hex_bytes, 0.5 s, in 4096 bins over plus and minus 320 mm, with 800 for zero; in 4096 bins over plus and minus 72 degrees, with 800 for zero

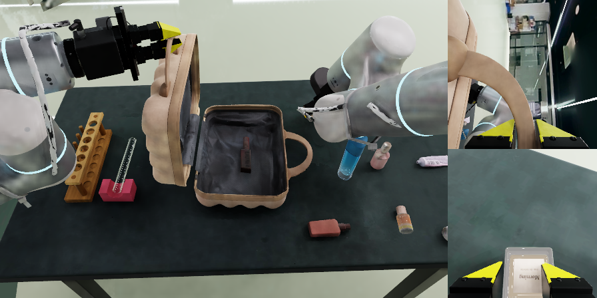R 245 677 719, -25 86 44, 87 0 48, 31. L -103 322 550, 94 2 35, 3 -100 -2, 14. Camera 699, -2 76 65, 100 3 0

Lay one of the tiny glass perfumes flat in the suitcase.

85F7F376B8088017F6FFF800800800800800800FFF
